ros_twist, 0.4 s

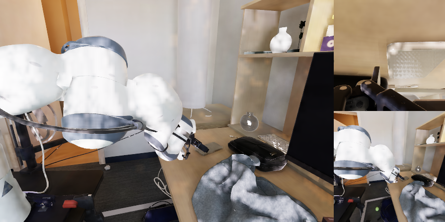R 665 398 30, 69 33 -64, -42 91 1, 88. Camera 437 -367 471, 6 95 -30, 100 -6 0

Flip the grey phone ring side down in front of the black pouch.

twist: {linear: {x: 0.027, y: -0.056, z: 0.101}, angular: {x: 0.00, y: 0.00, z: 0.00}}
gripper: {position: 0.088}
